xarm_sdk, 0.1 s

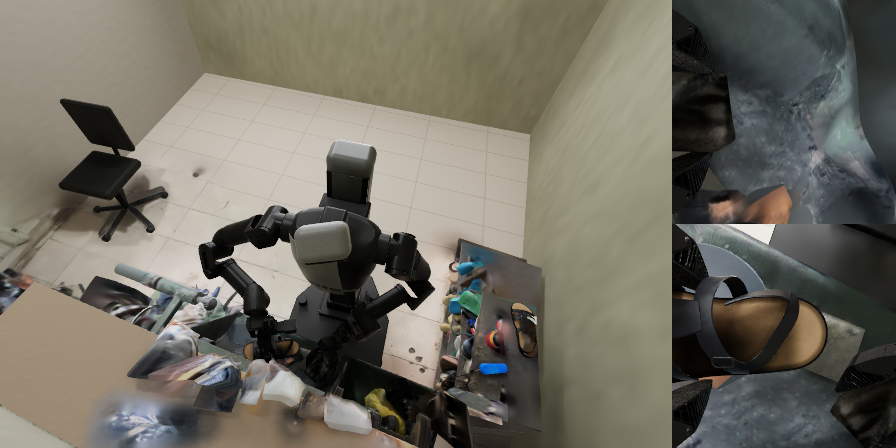R 296 -193 81, 11 9 -99, 92 37 14, 83. L 333 -7 39, 70 -41 -59, -55 -84 -6, 72. Camera 607 169 1533, -57 -16 -81, -26 96 0
right.set_servo_cartesian([295.9, -193.3, 81.3, 172.2, -2.2, 112.3])
right.set_gripper_position(763)
left.set_servo_cartesian([333.0, -7.2, 38.8, -173.8, -53.5, -38.1])
left.set_gripper_position(664)

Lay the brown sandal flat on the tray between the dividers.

right.set_gripper_position(510)
left.set_servo_cartesian([346.4, -14.3, 28.3, -173.8, -53.5, -39.5])
left.set_gripper_position(290)
